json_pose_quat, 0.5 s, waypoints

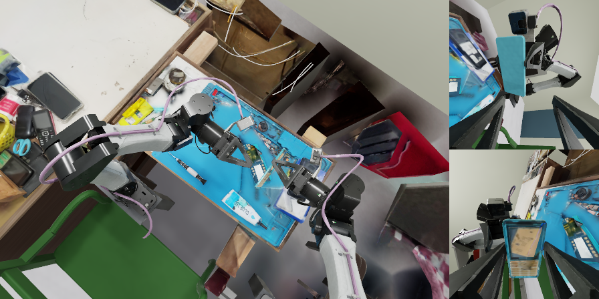R 318 -9 193, 2 98 -21, 29 -21 -93, 55. L 266 58 216, 2 -100 -8, -27 -8 96, 71. Camera 112 7 963, 19 15 -97, 64 -77 0
{"right": {"position": [0.318, -0.009, 0.193], "rotation": [0.619, -0.772, -0.107, -0.101], "gripper": 0.055}, "left": {"position": [0.266, 0.058, 0.216], "rotation": [0.671, 0.728, -0.093, 0.100], "gripper": 0.071}}

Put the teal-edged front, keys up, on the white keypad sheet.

{"right": {"position": [0.329, -0.008, 0.163], "rotation": [0.442, -0.890, -0.099, -0.058], "gripper": 0.052}, "left": {"position": [0.264, 0.077, 0.207], "rotation": [0.623, 0.773, 0.091, -0.076], "gripper": 0.073}}
